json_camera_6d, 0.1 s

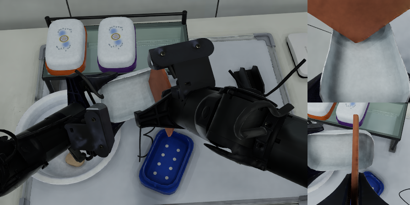R 26 -5 560, -27 -12 96, 94 -25 23, 6. L -69 -6 635, 61 -42 67, 16 90 41, 77. Camera 729, -1 -52 -85
{"right": {"position": [0.026, -0.005, 0.560], "rotation": [-0.212, -0.960, -0.181, 0.940, -0.251, 0.233], "gripper": 0.006}, "left": {"position": [-0.069, -0.006, 0.635], "rotation": [0.776, 0.144, -0.615, 0.162, 0.896, 0.414], "gripper": 0.077}}

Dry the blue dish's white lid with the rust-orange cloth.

{"right": {"position": [0.036, -0.002, 0.563], "rotation": [-0.215, -0.962, -0.169, 0.947, -0.248, 0.205], "gripper": 0.000}, "left": {"position": [-0.069, -0.006, 0.635], "rotation": [0.776, 0.143, -0.615, 0.162, 0.896, 0.414], "gripper": 0.066}}
